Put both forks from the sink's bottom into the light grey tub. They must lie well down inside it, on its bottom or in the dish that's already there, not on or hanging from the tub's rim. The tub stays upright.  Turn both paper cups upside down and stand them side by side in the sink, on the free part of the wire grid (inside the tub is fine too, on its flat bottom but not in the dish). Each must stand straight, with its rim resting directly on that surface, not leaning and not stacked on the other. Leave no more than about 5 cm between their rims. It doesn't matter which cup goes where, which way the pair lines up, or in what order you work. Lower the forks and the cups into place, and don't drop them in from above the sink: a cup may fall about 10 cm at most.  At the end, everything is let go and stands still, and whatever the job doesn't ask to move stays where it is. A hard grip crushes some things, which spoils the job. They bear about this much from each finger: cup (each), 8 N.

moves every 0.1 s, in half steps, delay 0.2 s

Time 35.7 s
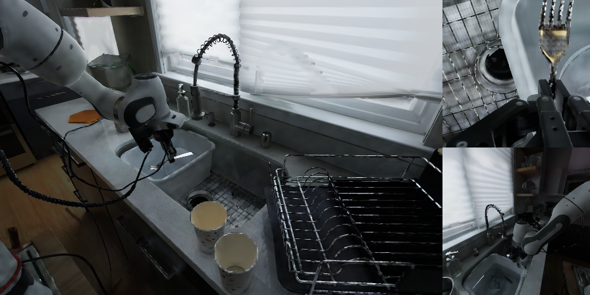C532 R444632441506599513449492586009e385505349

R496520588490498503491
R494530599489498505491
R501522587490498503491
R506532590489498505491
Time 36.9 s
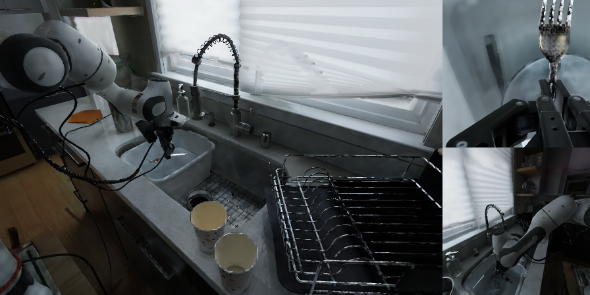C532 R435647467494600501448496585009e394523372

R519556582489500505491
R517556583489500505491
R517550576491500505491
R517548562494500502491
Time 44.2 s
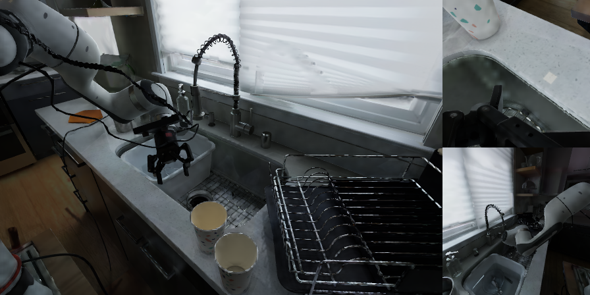C532 R458618387522559422405532497088e389511358

R562510447449484518500
R565512451449486518500
R566514455447486519500
R549514476463490517500
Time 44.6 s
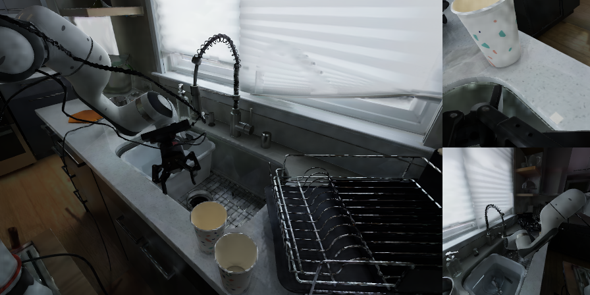C532 R466618375526537411405524482088e393515363

R547514481467492515500
R543510484469494515500
R543506482469494515500
R533508491477496515500
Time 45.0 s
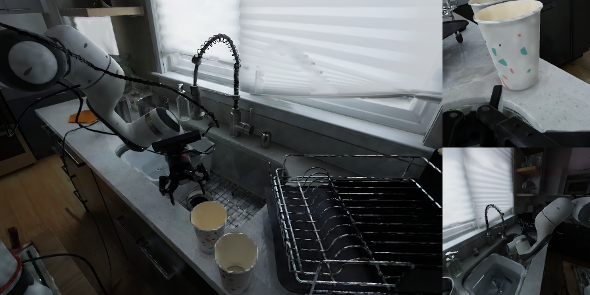C532 R472619368529522407405517474088e397521368

R528510494481496514500
R526510497483496513500
R524508497485496513500
R522510498485498513500
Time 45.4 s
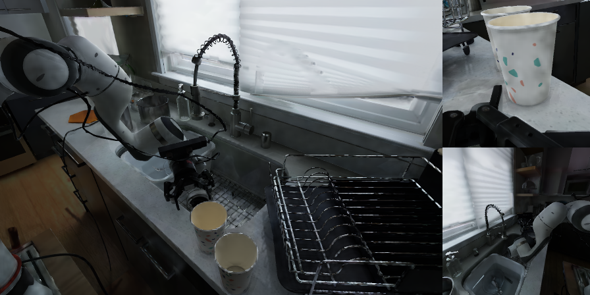C532 R476619364531510405405510470088e399525371

R522510498486498510500
R520510498486498510500
R521510500486498510500
R519510501489498511500
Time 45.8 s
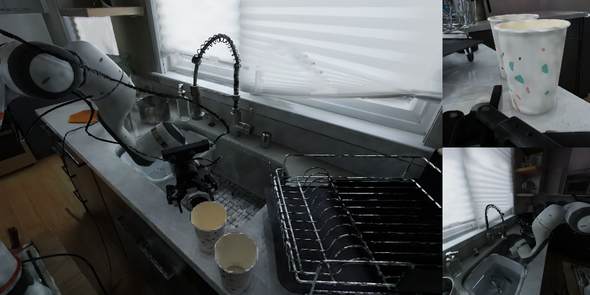C532 R478619361533504406406507468088e400526373

R514512506493500510500
R511510509496500509500
R510510512498502509500
R508508512498502509500
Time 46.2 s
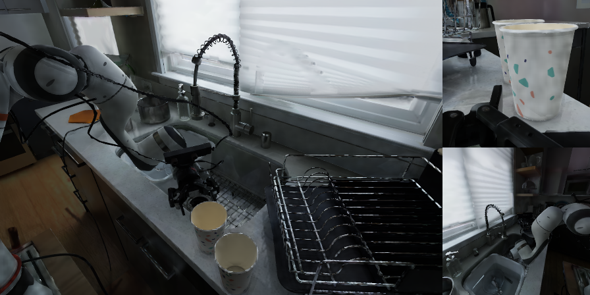C532 R480619360534500406406504466088e401528374

R508508512498502509500
R508510512498502509500
R507510510500502506500
R504508507
R501506502
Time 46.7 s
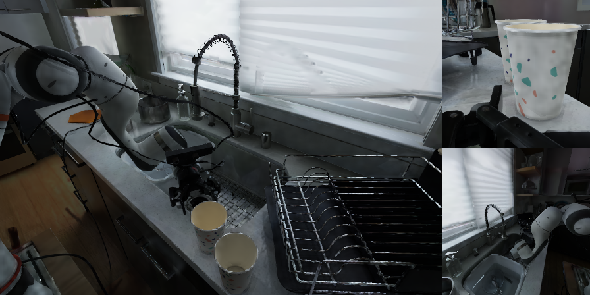C532 R481619361534500406406501466088e401529374

R498504501
R496502499
R494502500
R494500500
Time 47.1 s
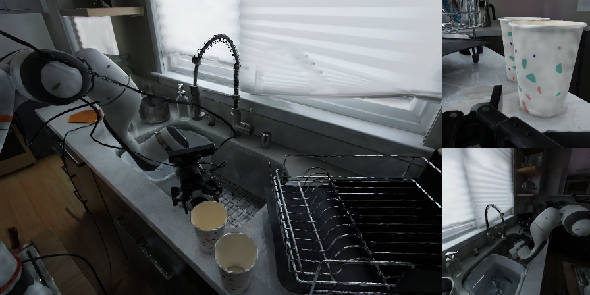C532 R481620361533500406406500467088e402530375

R494500500
R496500499
R495500497
R497500497
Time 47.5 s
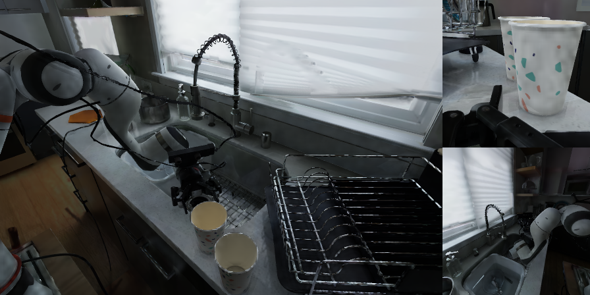C532 R481620362533500406406500467088e402530375

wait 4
R503498474
R507498450
R515498425
R522498407
R531500402502494499500
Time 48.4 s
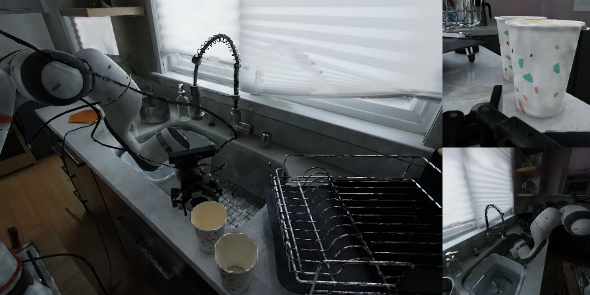C532 R481620357530499405405499470088e403529373

R536502405504490499500
R526502430504490499500
R520502447504488499500
R518502460504488499500
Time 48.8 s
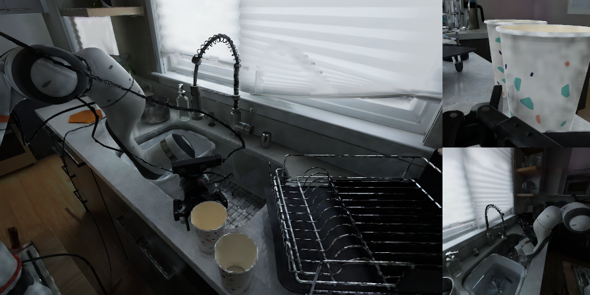C532 R485620345528498404404499472088e405527370

R515502473504488499500
R512504482504488499500
R512504490504490499500
R511504495504490499500
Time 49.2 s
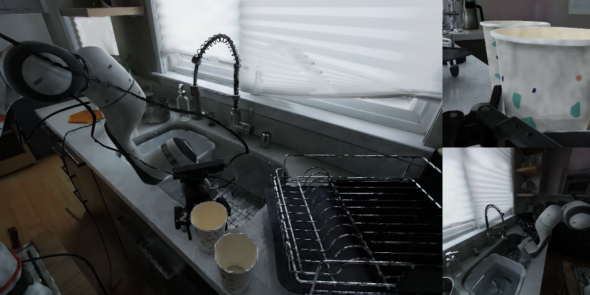C532 R486620340529499404404499471088e406526368

R511504495504490499489
R511504495504490499489
R507502494504492499492
R503500495502494499500
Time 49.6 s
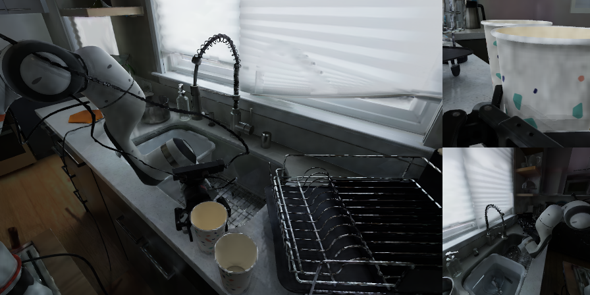C532 R487620339530499405405500470081e406525367

hold
hold
hold
R501498504
